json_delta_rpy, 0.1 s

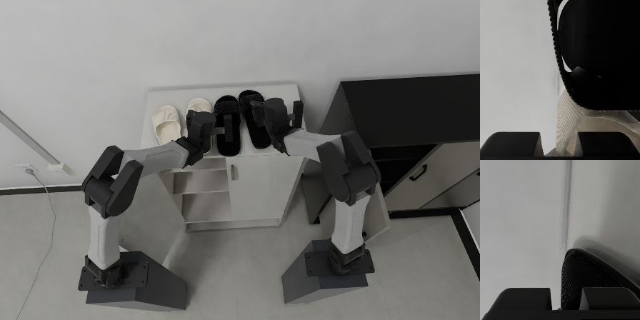R 522 -113 68, 94 10 -34, -34 -4 -94, 4. L 506 107 56, 95 3 -31, -31 1 -95, 5. Camera -136 -44 827, 50 -2 -87, -5 -100 -1

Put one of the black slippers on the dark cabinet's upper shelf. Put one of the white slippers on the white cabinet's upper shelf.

{"right": {"position": {"x": -6.4, "y": -1.4, "z": 10.4}, "rotation": {"roll": -0.2, "pitch": -0.9, "yaw": 0.1}, "grip": 0.00}, "left": {"position": {"x": -2.2, "y": 0.3, "z": 5.1}, "rotation": {"roll": 0.2, "pitch": -0.3, "yaw": 0.0}, "grip": 0.00}}
